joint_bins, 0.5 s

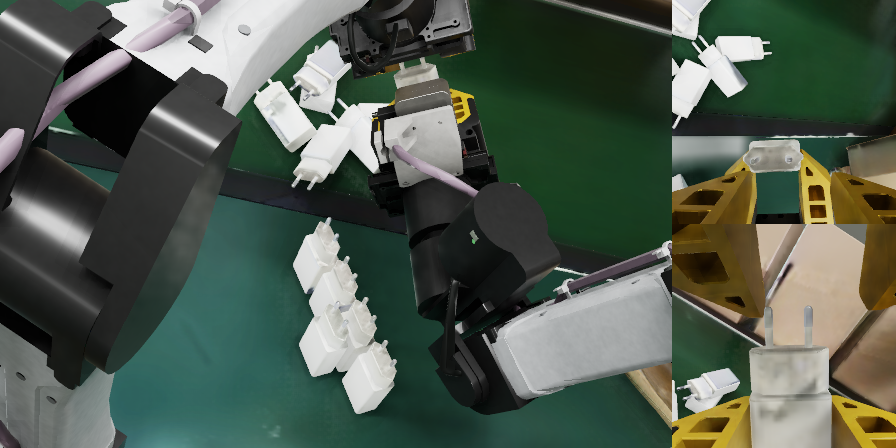R joints 39 94 21 78 29 -35, 354 -32 184, 98 17 7, 10 -84 53, 34. L joints -25 91 87 -48 15 -43, 359 -6 241, 43 -48 -76, 8 -83 56, 38. Camera -173 159 704, 58 -18 -79, 6 -96 27

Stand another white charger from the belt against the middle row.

128 129 128 129 128 128 0 127 132 125 135 128 127 103
